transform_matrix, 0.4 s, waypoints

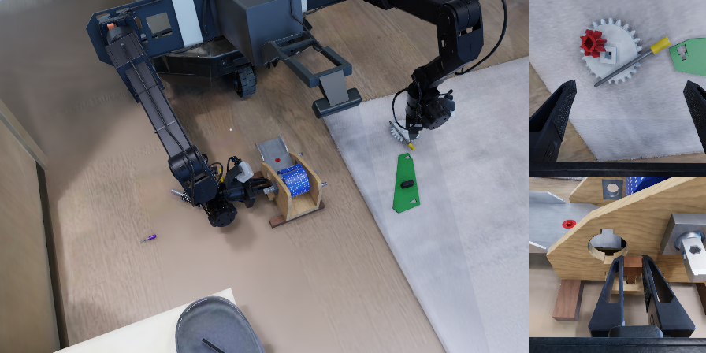R 244 -90 69, 2 96 -26, 100 -1 4, 16. L 253 394 122, -8 32 -95, 82 -51 -24, 92. Camera 806 -337 1129, -47 20 -86, 39 92 0
right matrix: -0.033 0.999 0.018 0.244 0.265 -0.009 0.964 -0.090 0.964 0.036 -0.264 0.069; gripper: 0.016
left matrix: 0.561 0.824 -0.079 0.253 0.798 -0.513 0.315 0.394 0.219 -0.240 -0.946 0.122; gripper: 0.092

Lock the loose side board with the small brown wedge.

right matrix: -0.022 1.000 0.018 0.245 0.265 -0.012 0.964 -0.090 0.964 0.026 -0.265 0.063; gripper: 0.001
left gripper: 0.093
